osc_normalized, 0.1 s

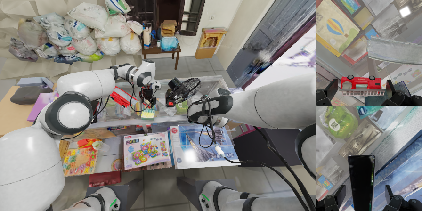R 457 -278 23, 8 10 -99, -69 -71 -13, 74. L 595 68 12, -29 11 -95, -61 -79 10, 89. Camera 152 -1 767, 50 -2 -87, -5 -100 0

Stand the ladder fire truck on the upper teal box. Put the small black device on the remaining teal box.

[-0.001, -0.002, 0.003, 0.000, 0.000, 0.000, -0.66, -0.002, 0.002, 0.001, 0.000, 0.000, 0.000, -0.99]
